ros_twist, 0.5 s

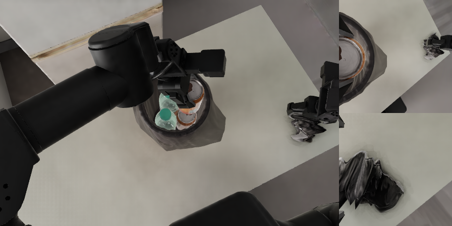R 235 -468 67, 0 0 -100, -59 -81 0, 106. L 375 -103 330, -21 -37 -91, -87 50 0, 58. Camera 157 42 1050, 25 -10 -96, -37 -93 0

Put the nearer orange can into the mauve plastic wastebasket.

right_twist: {linear: {x: 0.000, y: 0.000, z: 0.000}, angular: {x: 0.00, y: 0.00, z: 0.00}}
right_gripper: {position: 0.106}
left_twist: {linear: {x: 0.002, y: 0.002, z: -0.054}, angular: {x: 0.00, y: 0.00, z: 0.00}}
left_gripper: {position: 0.053}
